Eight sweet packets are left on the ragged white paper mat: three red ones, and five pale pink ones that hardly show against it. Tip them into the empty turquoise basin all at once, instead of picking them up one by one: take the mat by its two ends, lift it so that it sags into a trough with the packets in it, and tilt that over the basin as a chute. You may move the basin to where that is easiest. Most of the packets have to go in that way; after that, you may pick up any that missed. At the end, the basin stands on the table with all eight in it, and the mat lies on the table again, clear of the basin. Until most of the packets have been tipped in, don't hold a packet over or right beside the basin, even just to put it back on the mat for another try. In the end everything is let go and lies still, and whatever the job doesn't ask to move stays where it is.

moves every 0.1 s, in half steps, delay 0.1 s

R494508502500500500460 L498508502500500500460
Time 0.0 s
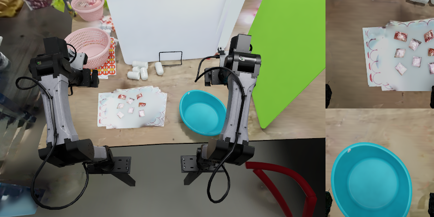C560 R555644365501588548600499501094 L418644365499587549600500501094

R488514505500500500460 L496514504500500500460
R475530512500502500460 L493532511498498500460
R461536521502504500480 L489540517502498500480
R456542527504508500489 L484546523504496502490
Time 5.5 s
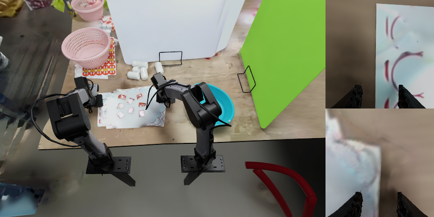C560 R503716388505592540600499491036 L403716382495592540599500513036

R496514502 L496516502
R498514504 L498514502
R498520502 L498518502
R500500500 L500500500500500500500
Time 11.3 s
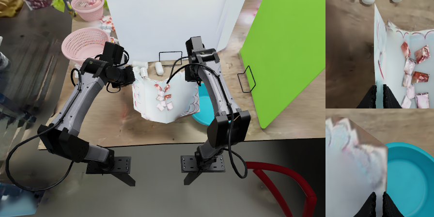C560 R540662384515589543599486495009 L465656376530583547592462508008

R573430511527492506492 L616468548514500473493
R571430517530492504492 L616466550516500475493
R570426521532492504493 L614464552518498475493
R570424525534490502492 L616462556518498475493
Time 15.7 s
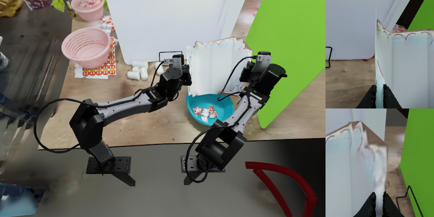C560 R594644389510522597599498490009 L525644387548515587583459462008

R500506500
R502506500
R500506500
R500504500
R500504500
R500504500
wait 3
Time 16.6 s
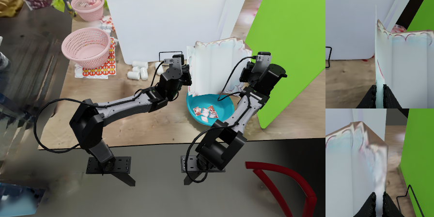C560 R594644389510523597599499490009 L525644387548515587583459461008

hold
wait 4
R494500498496500500492 L490500501496498500493
R486500499492500501492 L480500499492498501493
R468498498484500499492 L454502497482496503493
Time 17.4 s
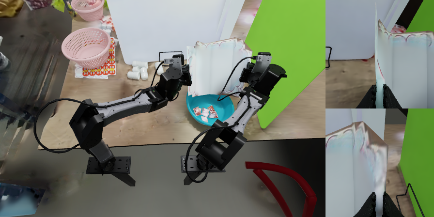C560 R594645389511524596599499489009 L525644387548515586582459461008

R450490498476500498492 L429498495472496504493
R437480495472500496492 L403492495466492502493
R435480491468502496492 L395494496462492503493
R437494487464504499492 L399502491458494505493
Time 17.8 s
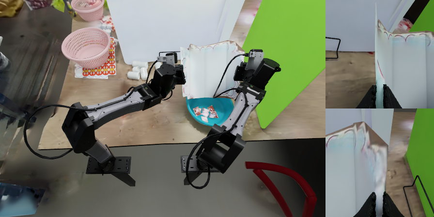C560 R586645390509535593600498491009 L517644386547525585583455467008

R441508484460504499492 L401512489456494507493
R443522482458506501492 L401526487455494509493
R445530482460506501492 L403532485457494511493
R445544484460506501492 L405542483459494513493
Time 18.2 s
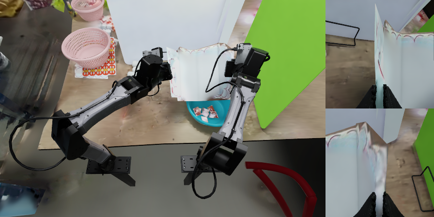C560 R574643390508549587600495494009 L502644387543540581585452478008

R447554486462508503492 L406546481461494515493
R449558488462510505492 L404548479461494515493
R449556490464510505492 L404544479463494515493
R449550490466510504492 L404540479465494515493
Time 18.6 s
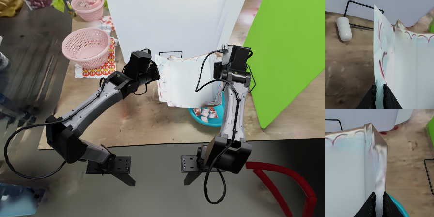C560 R563650388507563577600493496009 L489651386538557573588454490008

R449546490466510502492 L406538479467494514493
R451550490468512502492 L408538481471496514493
R451552490472512502492 L408540481473496514493
R455558487476512504492 L412544478479498516493
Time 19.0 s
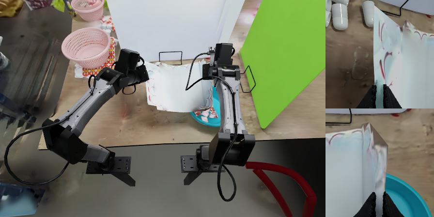C560 R552656388507573568600493498009 L475657385532570564591458500008

R455562487480512503492 L414550478483498515493
R455570487480512503492 L414560478483498515493
R453582487478510504492 L414570476481498515493
R453582491480510503492 L414570480481498517493
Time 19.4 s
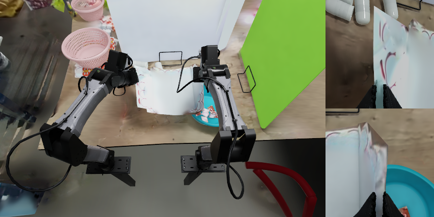C560 R543662387507578563600494497009 L463663384527575560593463504008

R453578493482510503492 L414566482483498515493
R452576496484510501492 L414562482485498515493
R452574496484508501492 L416562482487498515493
R452576496484508501492 L418562482487498515493
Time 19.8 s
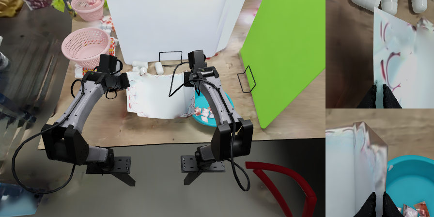C560 R534671387506582558600495496009 L451673383522581554595470508008

R451576494484508501492 L421560484487500513493
R449574494484508501492 L421558486489500513493
R449574494484508501492 L423562488487500513493
R453576493486508501492 L427568489487500513493
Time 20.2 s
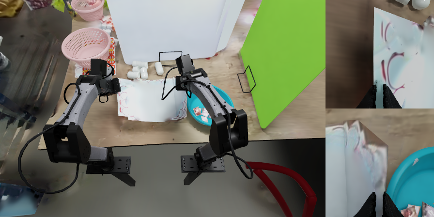C560 R525680386506585553600496496009 L438680381515585550597477511008

R455578493486508501492 L429572493487502513493
R461580493488508501492 L429580495489502515493
R464582495490508503492 L431582495489502515493
R466584494490508503492 L431580495491502517493
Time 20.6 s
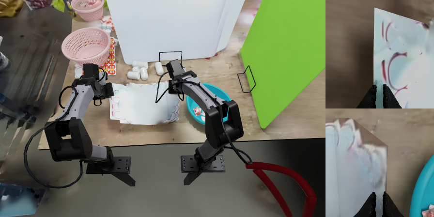C560 R518689386505587549600497495009 L427689380509588546598484513008

R466582496492508503492 L429580495491500519493
R466580498492506503492 L431580495491500519493
R470580496492506503492 L435582495491500519493
R480580495492506501492 L445580494491500517493
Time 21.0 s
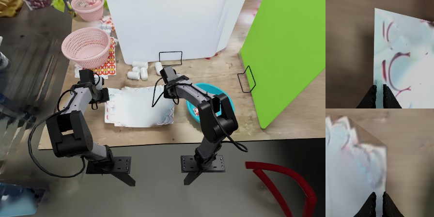C560 R512700386504589546600499494009 L418699380504589545599490512008

R488580495492506501492 L455580493491500515493
R494578494492504501492 L465578492491498513493
R498576494492504501492 L471576490491498511493
R498564494492502501492 L477564488491498509493
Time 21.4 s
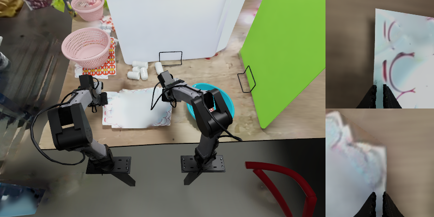C560 R510709386505590544600499491009 L413708381499590543599495512008

R498554494492500501492 L479552487490496507493
R498540494494500500492 L483538487492496507493
R497532490494500500492 L485532483492496505493
R499530486492500499533 L489528481490496503533
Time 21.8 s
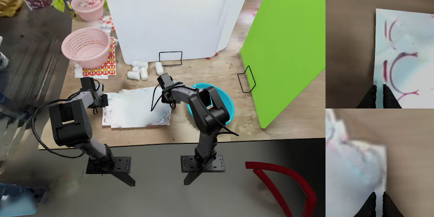C560 R510713387505590544600500491009 L412713382497590544599497512008

R501528484492500499533 L488526479488498503533
R501506484490500499524 L490506477488498503524
R501484484490500499500 L494486472486498501500
R509442479490498495500 L496448470486498499500
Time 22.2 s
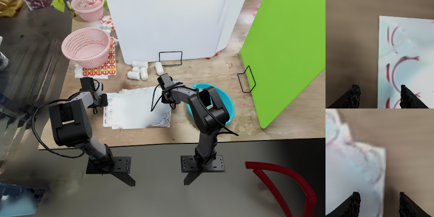C560 R510713386505590543600499491040 L411712383495589546599499513040

R513400479494498494500 L496410468486500499500
R526366472495496490500 L497390462488502499500
R543358457493496482500 L501396452484502499500
R560370442488494473500 L505416437478504498500
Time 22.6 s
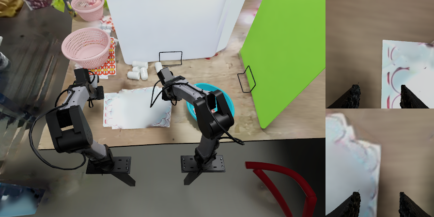C560 R511700384506591541600497493040 L409695386493586551599500513040

R571382431482494467500 L509426433476504496500
R575390426479494465500 L509428433476504496500
R577390428481496465500 L511426437479506493500
R568412439484498469500 L512446441479506493500
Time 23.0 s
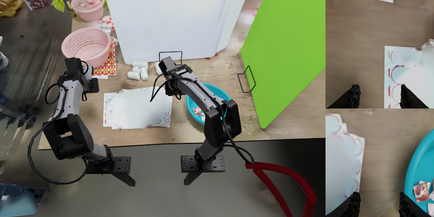C560 R517680378514591538599486498040 L408678385492585552599502512040

R560432447486500475500 L514468443479504491500
R545464463489502481500 L516496447477504492500
R534480473493504486500 L517512453477504492500
R525486484497504490500 L515514459481504491500
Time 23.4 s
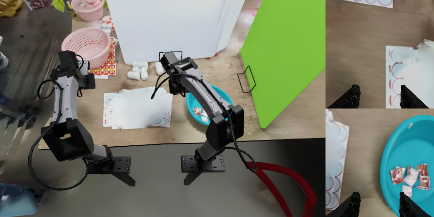C560 R523671372521592534597477502040 L408670382492585552599503511040

R519484491500504494500 L513514463483504491500
R518484495502504496500 L513512465485504493500
R516484497 L512510467485502493500
R512484499 L512510471487502493500
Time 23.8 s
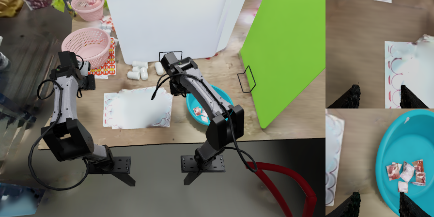C560 R524671371524592532597474502040 L408670381493587549599502510040

R508488499 L508506475490502495500
R504494500 L507506481492500497500
L505504488
L502500494
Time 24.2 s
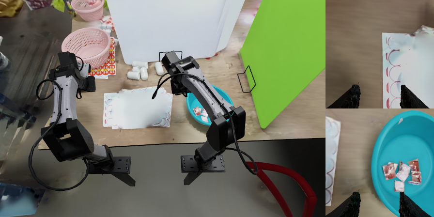C560 R525669370525591533596473501040 L409671378496589545600500509040

hold
hold
hold
hold
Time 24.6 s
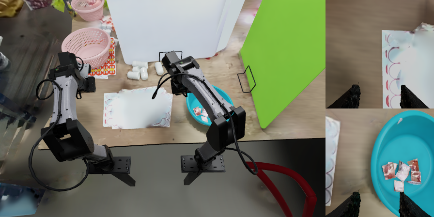C560 R525669370525591533596473501040 L410671377496590544600500509040

hold
hold
hold
hold
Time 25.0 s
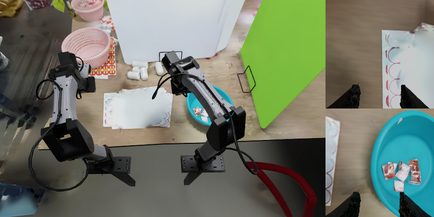C560 R525669370525591533596473501040 L410671377496590544600500509040

hold
hold
hold
hold
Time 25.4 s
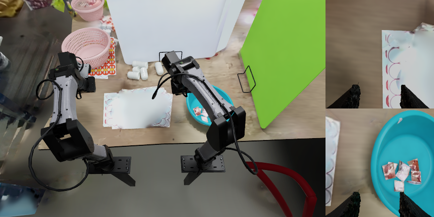C560 R525669370525591533596473501040 L410671377496590544600500509040

hold
hold
hold
hold
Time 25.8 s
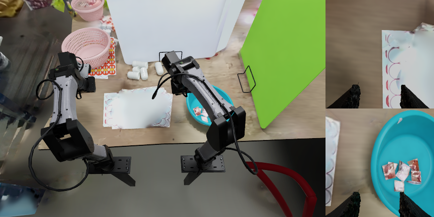C560 R525669370525591533596473501040 L410671377496590544600500509040

done
